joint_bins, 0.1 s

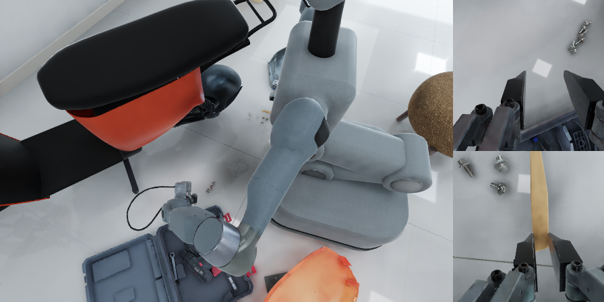R joints -53 12 -67 102 90 6 24, 49 -403 42, 11 -1 -99, -3 -100 0, 14. L joints 6 -21 76 -87 -36 -1 31, 360 275 149, 13 -51 -85, -97 -25 0, 36. Camera 94 626 1244, 13 -49 -86, -96 -27 1

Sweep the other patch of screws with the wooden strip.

128 128 128 128 127 128 128 0 128 128 128 128 128 128 128 90
